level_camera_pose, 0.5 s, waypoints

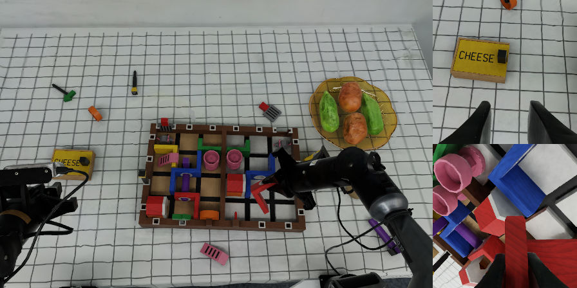R 135 719 238, -55 83 14, 53 47 -71, 12. L -311 632 192, -5 74 67, 100 0 8, 23. Camera 866, 2 91 42, 100 -2 0
R534680310445583514553547429012 L422658298495574567600500508023

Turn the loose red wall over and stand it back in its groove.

R534682308432573503507510401000
